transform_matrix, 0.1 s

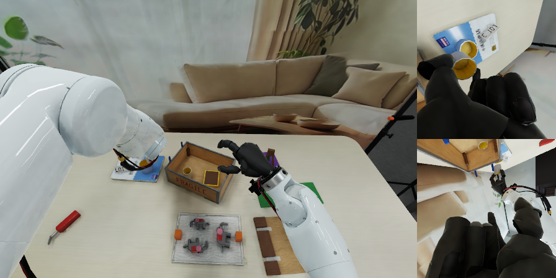R 470 -49 244, 8 97 -25, -90 -4 -43, 53, tips -20 -119 200, -16 -184 196, -20 -127 109, -5 -129 101, 11 -125 93. L 592 242 125, -9 18 -98, 90 43 -1, 41, tips -31 107 193, -30 159 187, -33 122 110, -15 126 104, -3 128 97. Camera 82 -11 704, 72 1 -70, 0 -100 -1
right matrix: 0.421 -0.904 0.077 0.470 -0.259 -0.038 0.965 -0.049 -0.870 -0.426 -0.250 0.244; gripper: 0.053; thumb: -0.020 -0.119 0.200; index: -0.016 -0.184 0.196; middle: -0.020 -0.127 0.109; ring: -0.005 -0.129 0.101; little: 0.011 -0.125 0.093
left matrix: -0.424 0.901 -0.092 0.592 0.883 0.433 0.179 0.242 0.201 -0.005 -0.980 0.125; gripper: 0.041; thumb: -0.031 0.107 0.193; index: -0.030 0.159 0.187; middle: -0.033 0.122 0.110; ring: -0.015 0.126 0.104; little: -0.003 0.128 0.097

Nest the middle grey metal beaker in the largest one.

right matrix: 0.420 -0.904 0.078 0.470 -0.258 -0.037 0.965 -0.049 -0.870 -0.426 -0.249 0.244; gripper: 0.057; thumb: -0.019 -0.120 0.200; index: -0.016 -0.183 0.196; little: 0.011 -0.125 0.092
left matrix: -0.306 0.950 -0.066 0.597 0.931 0.313 0.189 0.264 0.200 -0.003 -0.980 0.115; gripper: 0.026; thumb: -0.032 0.108 0.193; index: -0.030 0.159 0.188
